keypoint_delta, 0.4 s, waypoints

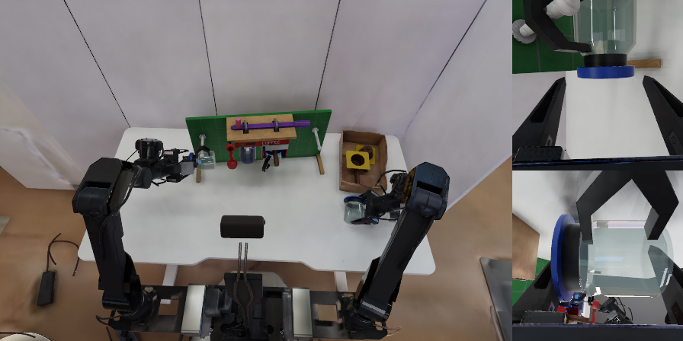R 345 954 483, -57 80 20, -22 8 -97, 81. L -248 861 626, 46 61 65, 5 71 -71, 78. Camera 992, 0 82 57, 100 0 0

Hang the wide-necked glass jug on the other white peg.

R500503500487503458505494540 L500500500500503497500498504
